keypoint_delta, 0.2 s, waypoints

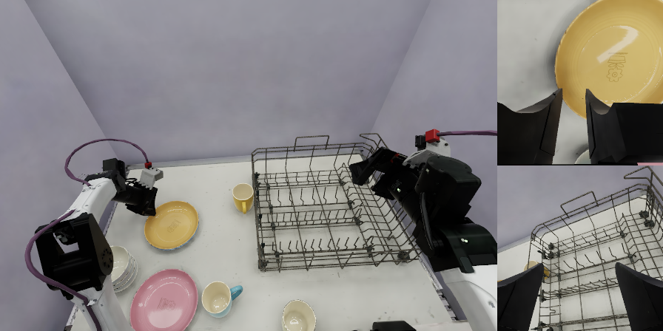R 289 443 390, -3 23 97, 92 38 -7, 88. L -380 729 472, 29 87 39, 88 -8 -48, 27. Camera 812, -2 73 69, 100 3 0

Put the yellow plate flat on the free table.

R500500500 L492501511494498513484494513
